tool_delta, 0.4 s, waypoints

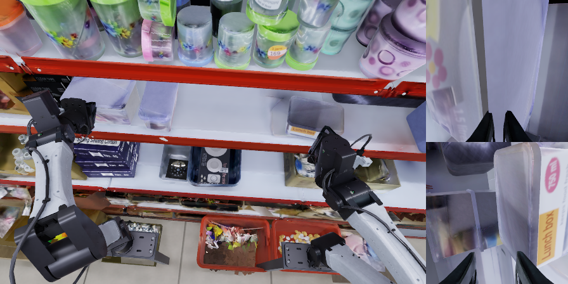R 345 599 370, 31 32 89, -13 95 -30, 32. L -363 610 466, 9 51 86, 6 -86 50, 11. Camera 743, 2 87 49, 100 -3 0

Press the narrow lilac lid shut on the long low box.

R501508503498502498501 L499500500500499500489
